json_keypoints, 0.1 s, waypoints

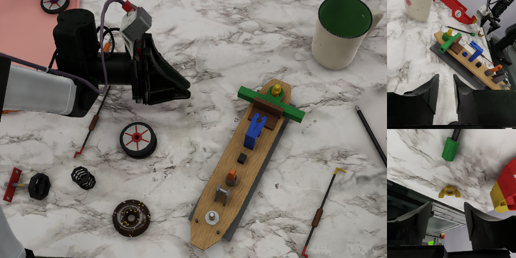R 132 -377 56, -1 1 -100, 65 -76 -1, 63. L 356 63 99, 8 -99 -10, -88 -11 45, 26. Camera 1 -1 697, 41 6 -91, 4 -100 -5
{"right": {"points": [133.0, -377.9, 175.9, 104.4, -345.5, 56.4, 158.8, -408.8, 55.4]}, "left": {"points": [347.2, 181.8, 111.0, 336.1, 60.1, 109.5, 376.4, 65.2, 88.9]}}

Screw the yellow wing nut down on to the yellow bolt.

{"right": {"points": [132.7, -377.8, 157.5, 103.1, -348.0, 37.5, 158.7, -410.5, 37.4]}, "left": {"points": [347.8, 181.6, 111.2, 337.1, 60.0, 109.0, 376.6, 65.1, 88.9]}}
